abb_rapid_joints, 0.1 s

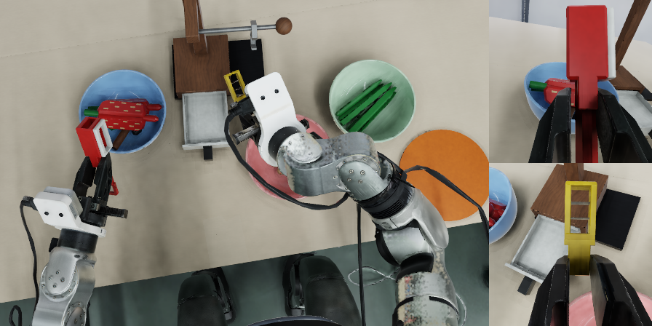R joints -59 -24 22 -4 98 61 -61, 352 -4 101, 65 35 -68, 35 -93 -14, 15. L joints 10 67 -10 -17 -71 -18 -1, 311 211 106, 95 -29 -8, -26 -94 24, 15. Camera 146 27 816, 19 -2 -98, -12 -99 0
T_ROB_R: MoveAbsJ [-59.2,-23.6,22.2,-4.0,97.7,61.4,-60.7], vmax, fine, tool0;
T_ROB_R: g_MoveTo 15.2;
T_ROB_L: MoveAbsJ [9.6,67.2,-10.4,-17.3,-70.8,-18.2,-1.0], vmax, fine, tool0;
T_ROB_L: g_MoveTo 14.9;

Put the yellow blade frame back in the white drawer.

T_ROB_R: MoveAbsJ [-69.4,-5.3,26.9,18.2,105.4,50.7,-85.6], vmax, fine, tool0;
T_ROB_R: g_MoveTo 0.0;
T_ROB_L: MoveAbsJ [5.6,58.2,-13.2,-17.6,-67.3,-21.2,8.7], vmax, fine, tool0;
T_ROB_L: g_MoveTo 0.0;
